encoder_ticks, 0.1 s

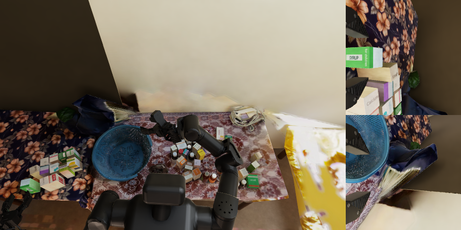R joints -68 -20 46 -107 -99 66 -39, 489 139 318, 48 68 -56, 82 -58 -1, 69. L joints 26 25 93 -78 11 19 -73, 102 800 138, 88 29 -38, 31 -95 -1, 73. Camera -114 -42 1305, 57 3 -82, 6 -100 1
1280,1816,2573,826,924,2794,1610,69,2349,2334,3105,1158,2170,2262,1222,73

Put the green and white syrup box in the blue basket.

1360,1764,2513,808,926,2767,1605,70,2349,2334,3105,1158,2170,2262,1222,73
